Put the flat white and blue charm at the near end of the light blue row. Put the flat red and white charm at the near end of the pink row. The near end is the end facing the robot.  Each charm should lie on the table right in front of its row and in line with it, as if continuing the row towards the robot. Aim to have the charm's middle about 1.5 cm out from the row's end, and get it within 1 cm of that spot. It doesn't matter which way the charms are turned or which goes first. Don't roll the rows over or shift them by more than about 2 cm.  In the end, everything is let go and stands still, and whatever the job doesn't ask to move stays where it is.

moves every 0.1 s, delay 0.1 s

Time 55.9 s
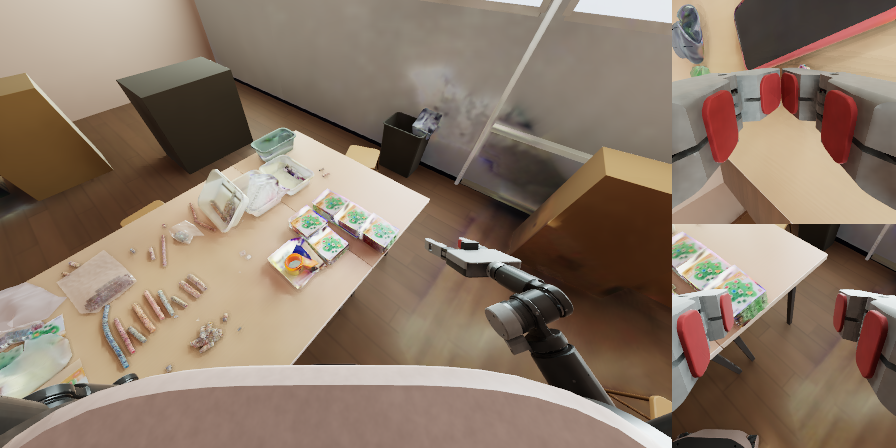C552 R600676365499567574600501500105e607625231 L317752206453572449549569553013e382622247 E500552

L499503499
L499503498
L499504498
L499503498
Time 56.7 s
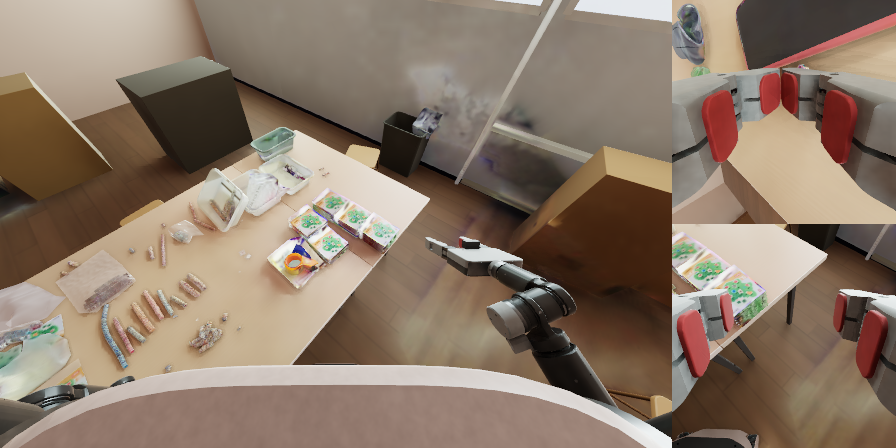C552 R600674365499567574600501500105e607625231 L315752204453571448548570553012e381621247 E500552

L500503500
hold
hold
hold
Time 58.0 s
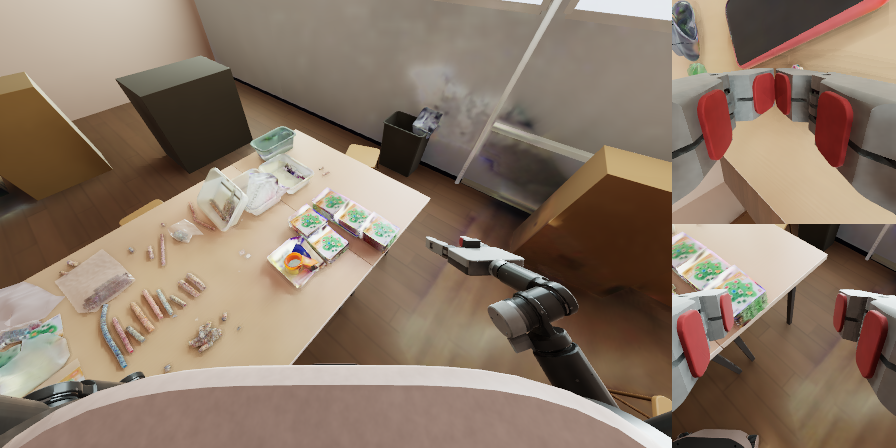C552 R600673365499567574600501500105e607625232 L320752207452571448548571552012e384622249 E500552

L512501509
L510501507
L510502508
L510502510e496504490
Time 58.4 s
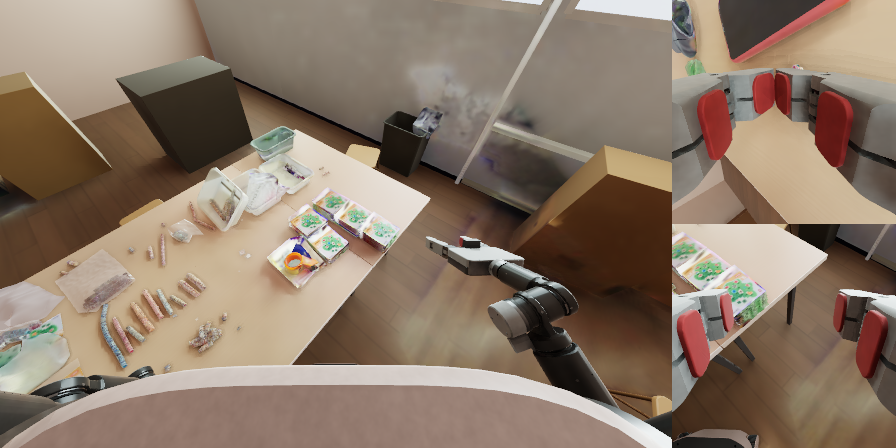C552 R600673365499567574600501500105e607625232 L324752209452571448548571552012e385622250 E500552

L510501511e496504490
L508501508e499504493
L507501510e503504497
L510503510
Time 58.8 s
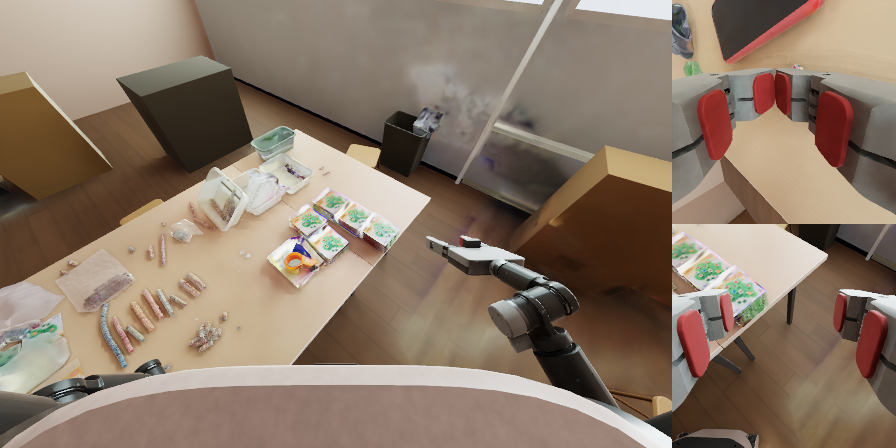C552 R600672365499567574600501500105e607624232 L327751214452571448548571552012e386621250 E500552

L510501512
L508501510
L507502510
L507501512
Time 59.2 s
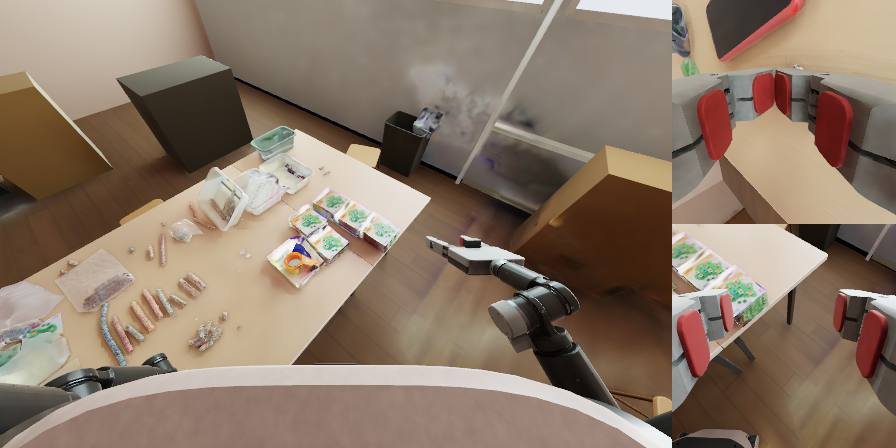C552 R600672365499567574600501500105e607625232 L331752217453571448548570553012e389622253 E500552

L507501514500501500500
L505502510
L505501510500503500500
L505501513500505500500
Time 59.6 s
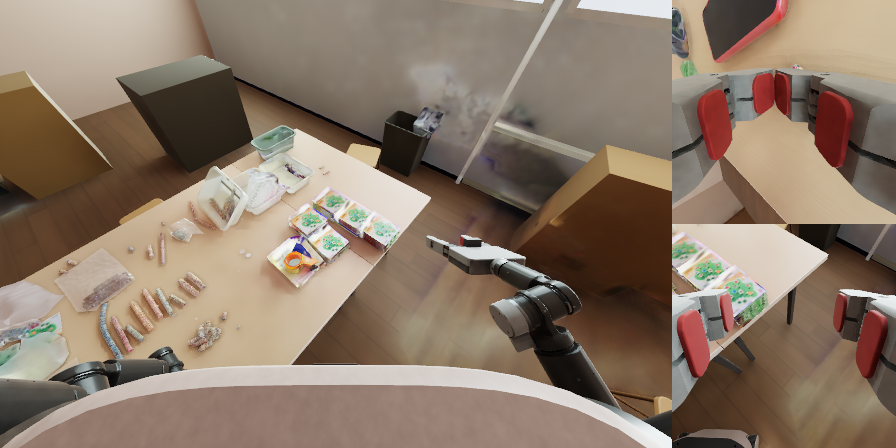C552 R600672365499567574600501500105e607625232 L333751222452571449549570552012e391621256 E500552

L505501515500506500500
L503501511500504500500
L501501510500506500500
L499501513500508500500
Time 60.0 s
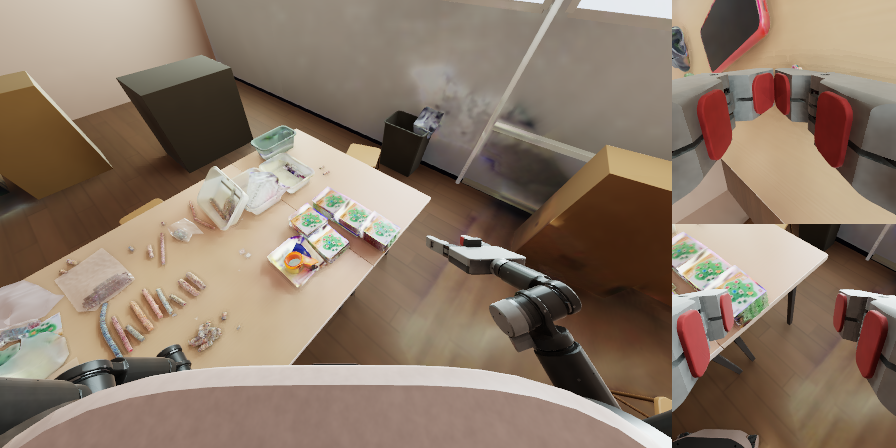C552 R600671365499567574600501500105e607625232 L334751227447571453553571547012e392621255 E500552

L498501514500509499500
L498501511500507499500e485505483
L497501510501507500500e487504485
L496501512501508500500
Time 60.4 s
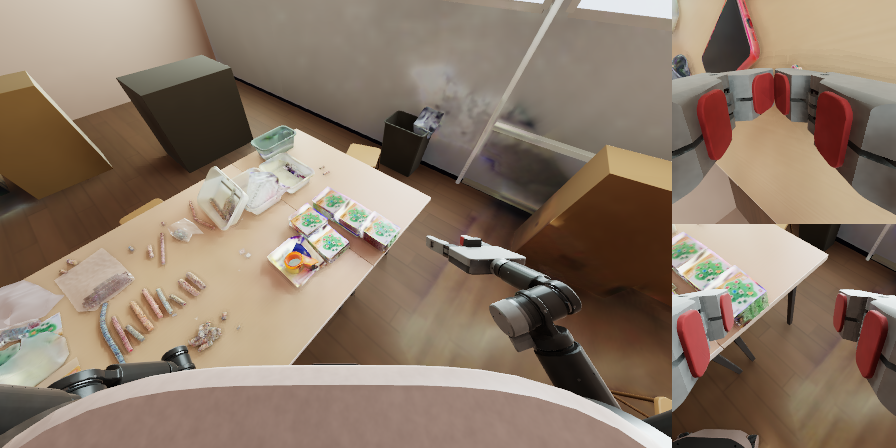C552 R600671365499567574600501500105e607625232 L333751232443571459558570541012e390622252 E500552

L495501512500509500500
L496501510500507500500
L496501510500508500500
L494500512500510500500
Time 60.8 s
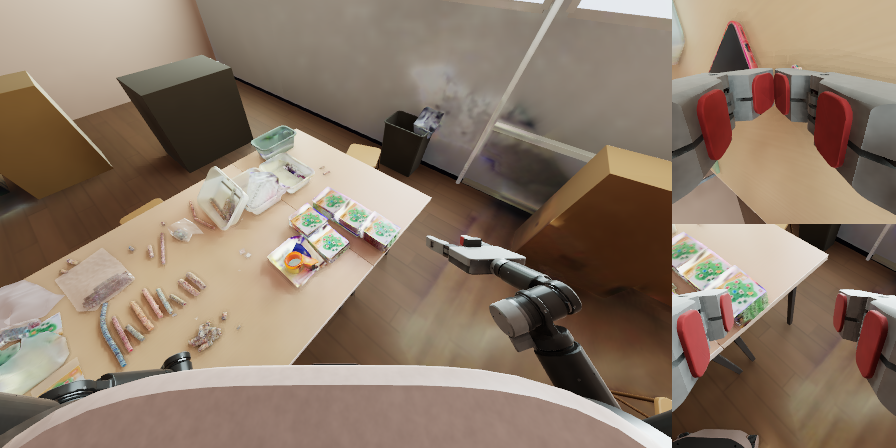C552 R600671365499567574600501500105e607625232 L331751237438571467562570534012e388623248 E500552

L494500512500511500500
L496501508500507500500
L496501508500507500500
L495500510500509500500e496503485
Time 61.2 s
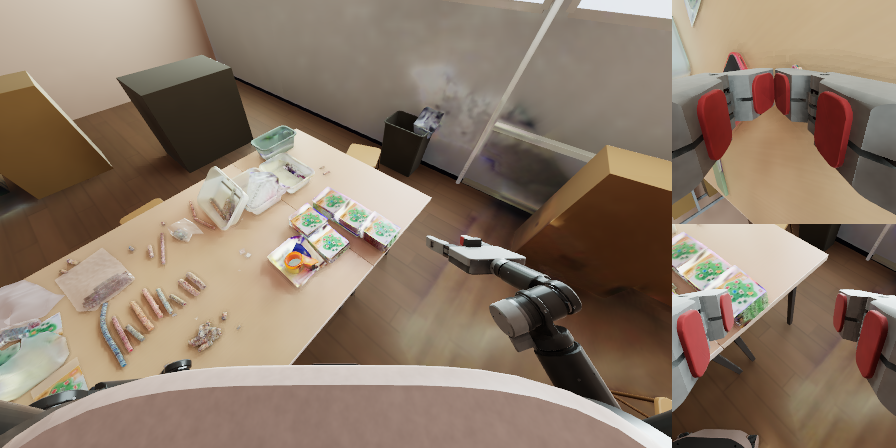C552 R600671365499567574600501500105e607625232 L328751242434571475566570526012e386623244 E500552

L495500510500510500500e496503484
L497501504500506500500
L497501505499506500500
L496500508500507500500
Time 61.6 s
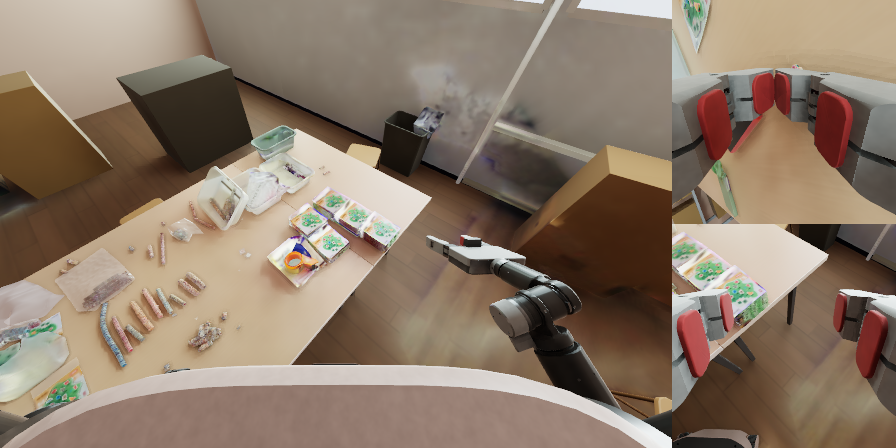C552 R600671365499567574600501500105e607625232 L327751245432571482569571518012e384623240 E500552

L497501508500508499500e494501488
L497501506500507500500
L498500503500504500500
L498500504500504500500
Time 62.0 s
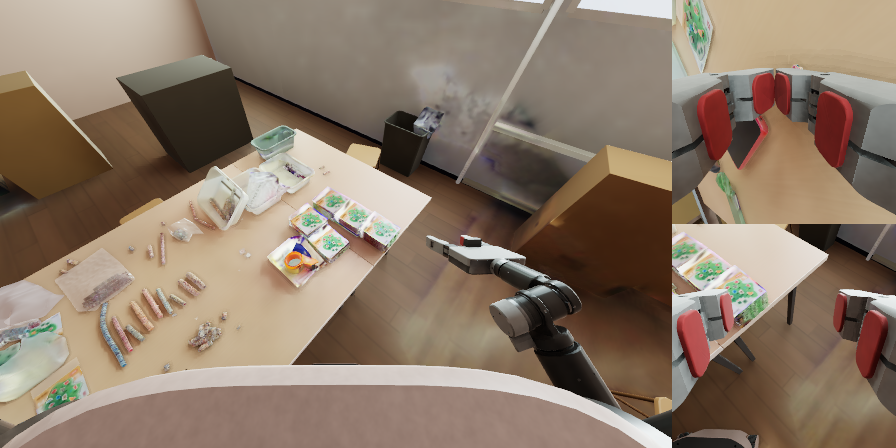C552 R600671365499567574600501500105e607625232 L325750248431571489570570511013e383623237 E500552

L498501505500506500500
L498501505500506500500
L498500504500505500500
L498500504500504500500
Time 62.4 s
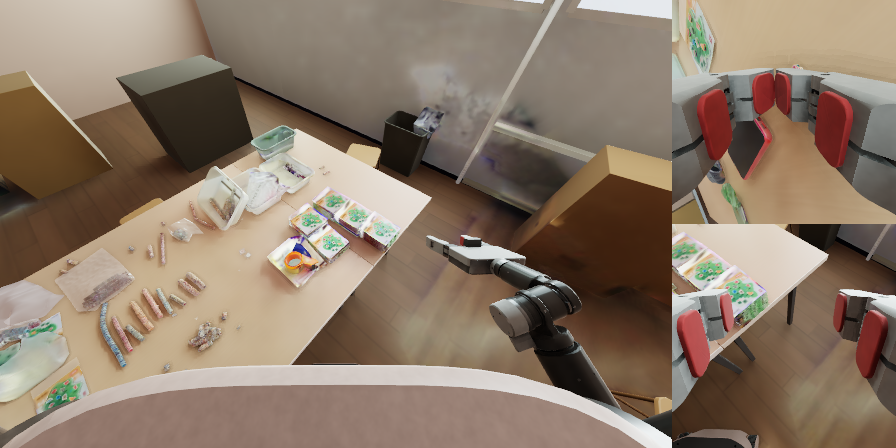C552 R600671365499567574600501500105e607625232 L324750250430571495571570505013e381623235 E500552

L498501504500504500500e500501491
L498501503500504500500e501501491
L499500501500503500500
L499500502500503500500
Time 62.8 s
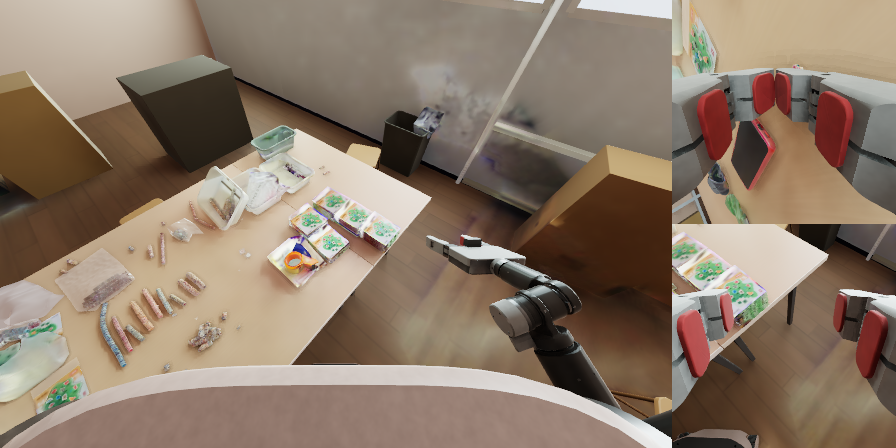C552 R600671365499567574600501500105e607625232 L324750252430571499571570502013e381623233 E500552

L499501502500503500500
L499501503500503500500
L499501503500503500500
L499501503500503500500
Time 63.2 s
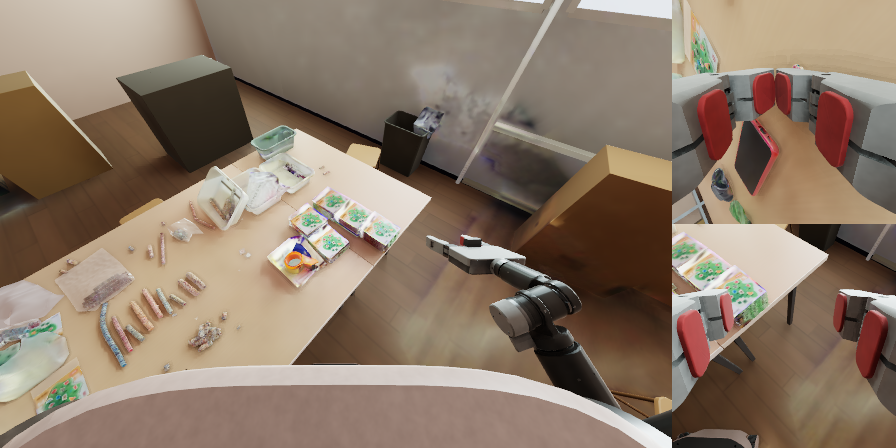C552 R600671365499567574600501500105e607625232 L323750253430571502571570498012e380623232 E500552

L499500503500503500500
L499500503500503500500
L500501502500503500500
L499501502500503500500
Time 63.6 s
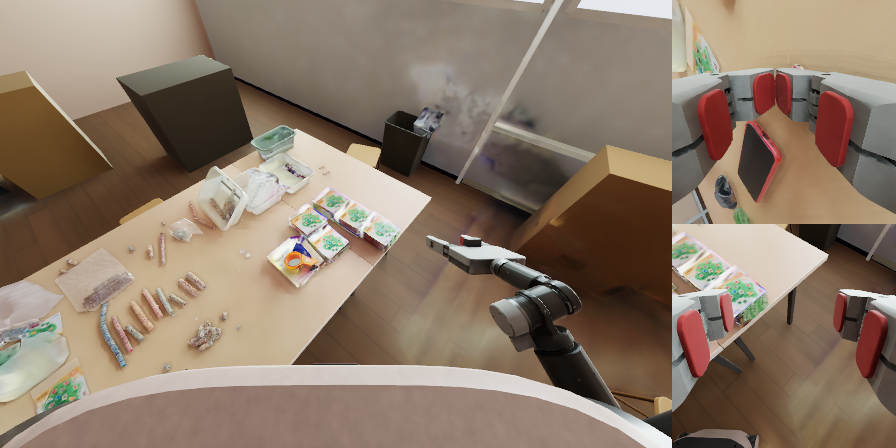C552 R600671365499567574600501500105e607625232 L323750254430571505571570495013e379622231 E500552

L499501502500503500500
hold
hold
hold
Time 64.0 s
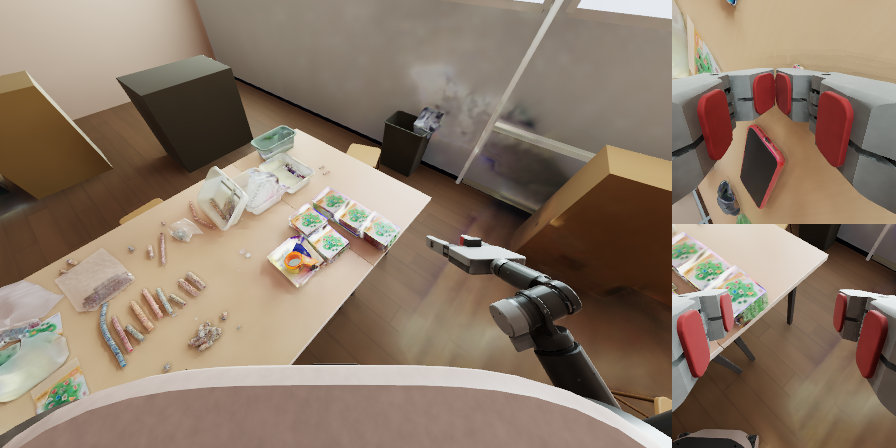C552 R600671365499567574600501500105e607625232 L322750254430571506571570493013e378622230 E500552

hold
L498500506500506500500
L496500512500513500500
L497501509499510500500
L496500508499511500500
L496500511500514500500e491496487
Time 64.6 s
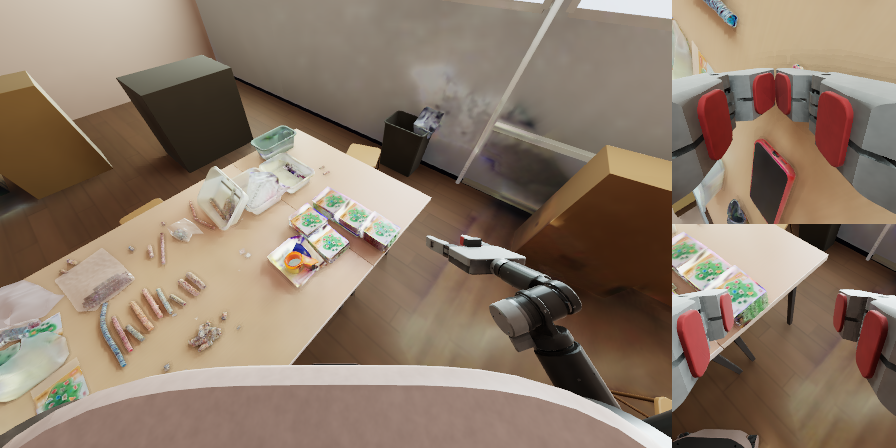C552 R600671365499567574600501500105e607625232 L321750259432571518569570482012e375621228 E500552

L497500507500510500500e496498488
L496500506500510500500
L496501512500514500500
L497501508499510500500
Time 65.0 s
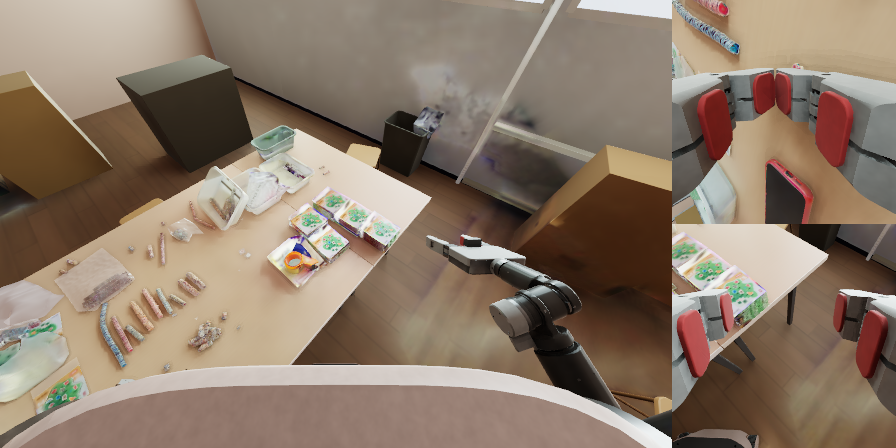C552 R600671365499567574600501500105e607625232 L320750263437571530564570469012e372619225 E500552

L497500508500510500500
L496500512500513500500e494497495
L497501508499510500500e497498495
L496500508500509501500
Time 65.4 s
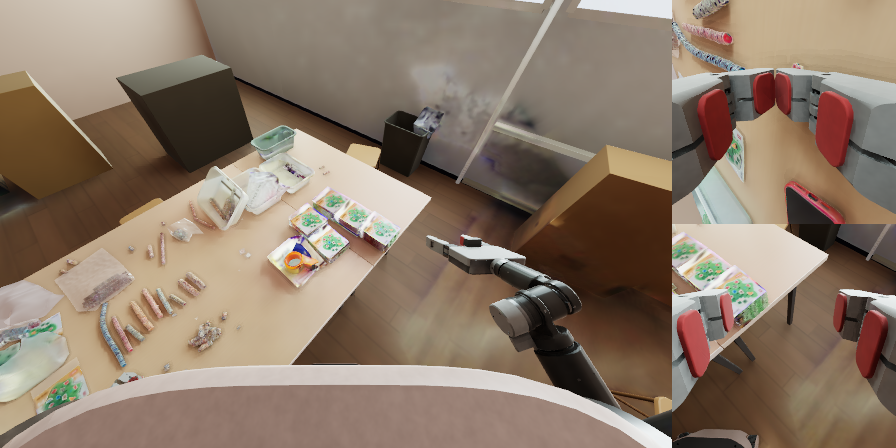C552 R600671365499567574600501500105e607625232 L319750267442572539559570460013e369618225 E500552

L497500512500513501500
L498500510500511500500
L498500511500510500500
L498501513500511500500
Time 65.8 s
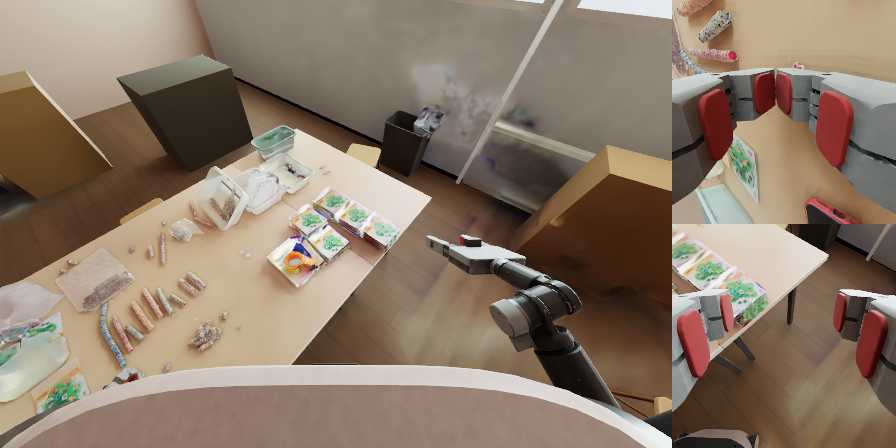C552 R600671365499567574600501500105e607625232 L317750271448571547552570451013e368618227 E500552

L498500514500512500500
L499500515500510500500e503502507
L500501515499508500500
L499500515500506501500
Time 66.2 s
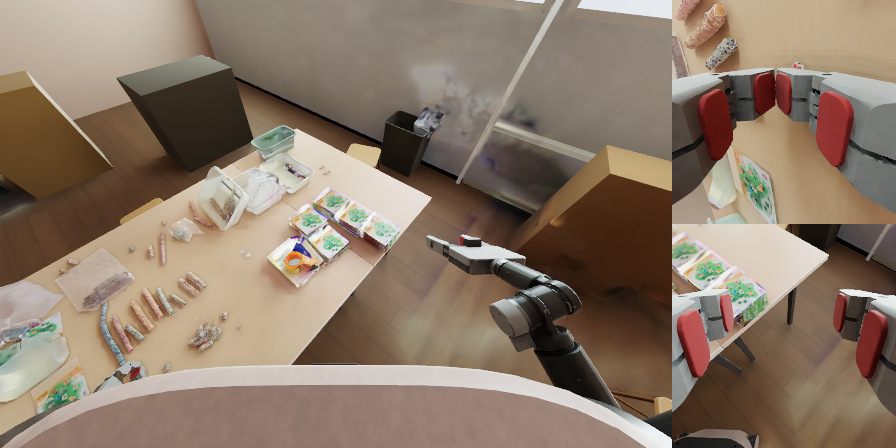C552 R600671365499567574600501500105e607625232 L317750277456572554545570444012e369619231 E500552

L500500515500506501500
L503501515500506500500
L501501516500505500500e512505515
L502501516500505500500e511505512
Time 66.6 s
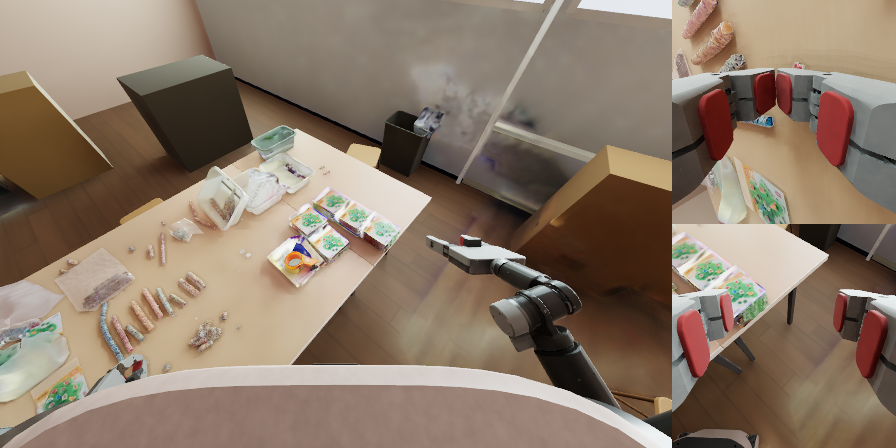C552 R600671365499567574600501500105e607625233 L316750282460572557540570440013e372620235 E500552

L502501515501504500500
L503501513500503500500
L503501514500502500500
L502499515
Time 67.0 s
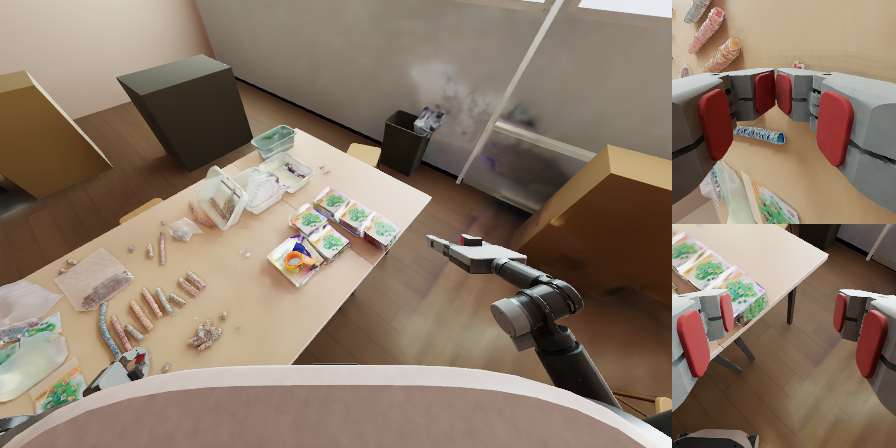C552 R600670365499567574600501500105e607625233 L317749288462571559537570439012e374620239 E500552

L503500513
L502500513
L503501514
L504500515e496497503
